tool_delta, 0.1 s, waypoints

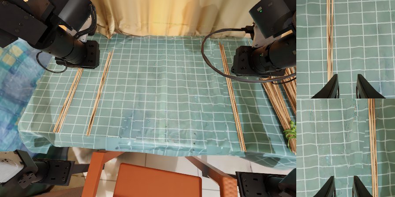R 254 319 246, 5 89 45, 99 -1 -10, 22. L -184 321 285, 3 89 45, 100 2 -9, 22. Camera 542, -3 90 43, 100 3 0

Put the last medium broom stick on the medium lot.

R500500500500500500501 L501499495499500499501
